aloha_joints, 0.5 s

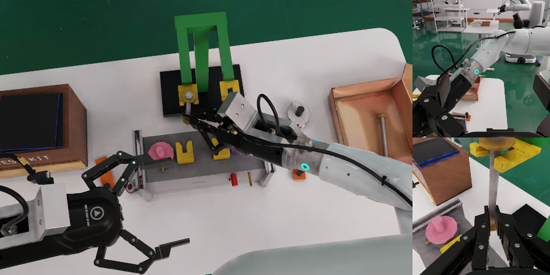R joints 65 -70 -23 61 -92 -50 21, 581 36 217, 51 75 -42, 83 -56 0, 8. L joints -62 36 17 -74 42 85 -10, 359 47 462, 16 -98 -9, -99 -16 0, 103. Camera 253 27 980, 34 -3 -94, -8 -100 0
[-1.086, 0.629, 0.298, -1.291, 0.730, 1.487, -0.174, 1.00, 1.133, -1.215, -0.410, 1.073, -1.600, -0.881, 0.367, 0.08]

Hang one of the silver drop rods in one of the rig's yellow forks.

[-1.086, 0.629, 0.298, -1.291, 0.730, 1.487, -0.174, 1.00, 1.183, -1.229, -0.466, 0.949, -1.501, -0.850, 0.265, 0.00]
